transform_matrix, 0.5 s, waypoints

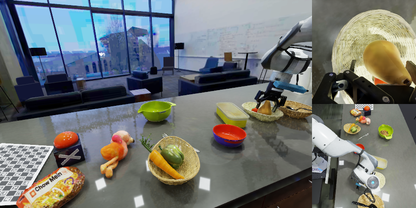R 540 -252 52, 6 23 -97, 49 84 23, 86. Camera 2 608 421, 88 -31 -35, -35 -93 -5
matrix: -0.871 0.487 0.060 0.540 0.486 0.842 0.232 -0.252 0.062 0.232 -0.971 0.052; gripper: 0.086

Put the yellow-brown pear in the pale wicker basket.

matrix: -0.871 0.487 0.059 0.535 0.487 0.843 0.229 -0.259 0.062 0.229 -0.972 0.088
